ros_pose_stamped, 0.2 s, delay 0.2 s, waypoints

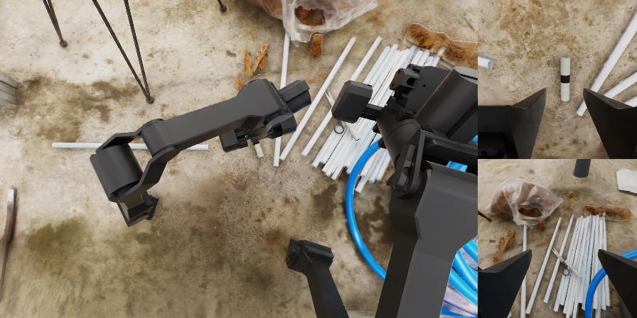R 353 -232 298, 78 0 -63, 0 -100 0, 86. L 271 -23 81, 3 0 -100, 55 -84 1, 48. Camera 100 -32 707, 16 6 -99, 28 -96 -1
right_pose: {position: {x: 0.3532, y: -0.2316, z: 0.2979}, orientation: {x: 0.903, y: 0.000, z: 0.431, w: 0.000}}
right_gripper: {position: 0.0860}
left_pose: {position: {x: 0.2710, y: -0.0229, z: 0.0811}, orientation: {x: 0.958, y: 0.287, z: 0.013, w: 0.002}}
left_gripper: {position: 0.0480}

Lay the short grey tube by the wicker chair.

left_pose: {position: {x: 0.2682, y: -0.0330, z: 0.0691}, orientation: {x: 0.954, y: 0.300, z: -0.005, w: 0.001}}
left_gripper: {position: 0.0487}
